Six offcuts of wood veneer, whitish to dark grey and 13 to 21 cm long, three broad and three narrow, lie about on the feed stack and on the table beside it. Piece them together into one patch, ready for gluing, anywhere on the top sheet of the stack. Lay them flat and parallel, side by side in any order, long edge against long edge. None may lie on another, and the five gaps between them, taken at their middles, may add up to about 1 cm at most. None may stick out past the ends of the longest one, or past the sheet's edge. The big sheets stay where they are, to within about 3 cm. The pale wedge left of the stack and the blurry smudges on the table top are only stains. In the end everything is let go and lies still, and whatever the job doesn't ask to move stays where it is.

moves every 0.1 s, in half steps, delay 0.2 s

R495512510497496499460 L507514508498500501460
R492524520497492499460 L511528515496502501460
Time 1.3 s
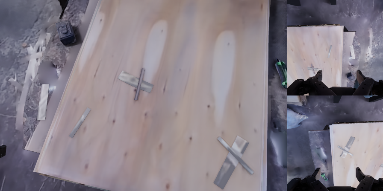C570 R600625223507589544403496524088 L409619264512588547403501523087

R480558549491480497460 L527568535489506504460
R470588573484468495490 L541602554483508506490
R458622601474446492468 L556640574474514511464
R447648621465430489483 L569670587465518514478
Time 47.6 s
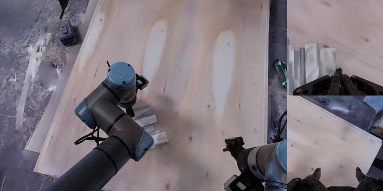C570 R567667254500600500528500404087 L482702310500600500472500596000

L505426503500500500540
L509398497500500500540
L525374473500500500540
L541360453500500500540
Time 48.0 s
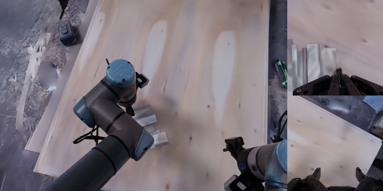C570 R567667254500600500528500404087 L482697310500600500472500596000

L558362426500500500540
L571366409500500500540
L576378399500500500540
L577388396500500500540
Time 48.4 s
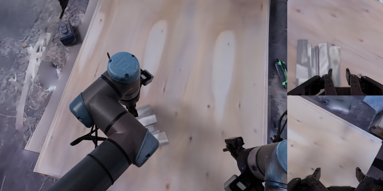C570 R567667254500600500528500404087 L487682305500600500472500596039

L565410411502500499540
L552428428502500499530
L535452453501500497516
L520468472500500500508
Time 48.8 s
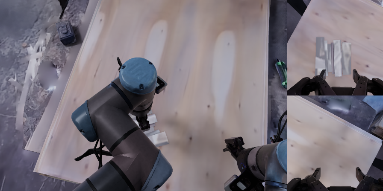C570 R567667254500600500528500404087 L495669293500600500472500596075

L510480486
L506488494
L503492497
L502494499
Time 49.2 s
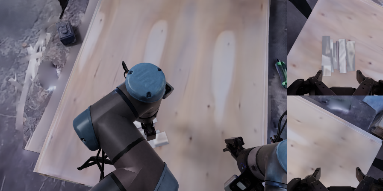C570 R567667254500600500528500404087 L499665289500600500472500596087

L502494499
L502496499
hold
hold
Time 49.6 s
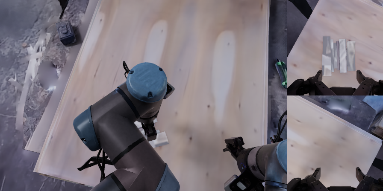C570 R567667254500600500528500404087 L499664288499600500472500596087

hold
hold
hold
hold
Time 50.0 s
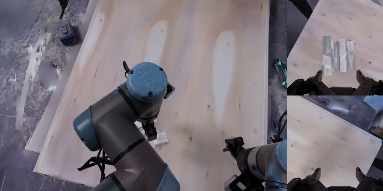C570 R567667254500600500528500404087 L499664288500600500472500596087

hold
hold
hold
hold
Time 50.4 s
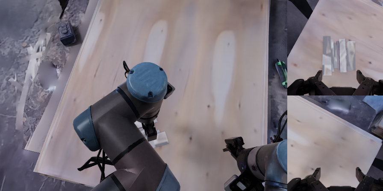C570 R567667254500600500528500404087 L499664288500600500472500596087

hold
hold
hold
hold
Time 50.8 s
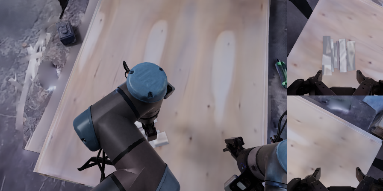C570 R567667254500600500528500404087 L499664288500600500472500596087

done
